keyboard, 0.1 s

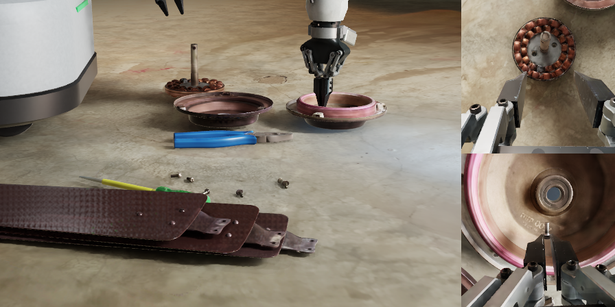R 174 317 1353, -1 100 0, 80 1 -60, 7. L -124 167 1606, 32 90 -28, -65 0 -76, 45. Camera 363, 0 29 96, 100 0 0

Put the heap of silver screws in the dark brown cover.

R> f3 x7
